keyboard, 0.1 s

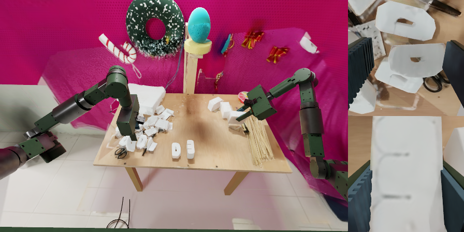R 317 527 515, -57 82 6, 9 -1 100, 37. L -170 518 404, 0 100 0, 0 0 -100, 56. Base. Head 0 46. Camera 608, 0 72 70, 100 0 0

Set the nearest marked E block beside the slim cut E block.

R> a10 s5 e5 x4
